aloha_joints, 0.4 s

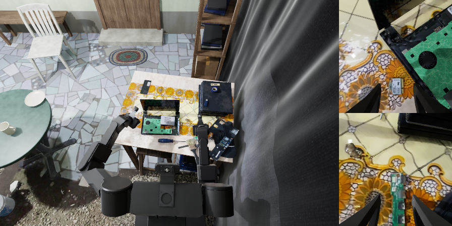R joints -17 2 4 -94 3 2 76, 499 -195 46, 57 -5 -82, 7 -99 10, 42. L joints 36 -37 -38 77 49 -16 -56, 541 242 53, 47 -34 -81, -58 -81 0, 44. Camera -105 -28 1265, 51 3 -86, 4 -100 -2
[0.632, -0.654, -0.660, 1.344, 0.851, -0.283, -0.969, 0.44, -0.297, 0.035, 0.064, -1.642, 0.044, 0.031, 1.329, 0.42]

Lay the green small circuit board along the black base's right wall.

[0.632, -0.654, -0.660, 1.344, 0.851, -0.283, -0.969, 0.44, -0.328, 0.039, 0.060, -1.554, 0.037, 0.038, 1.344, 0.42]
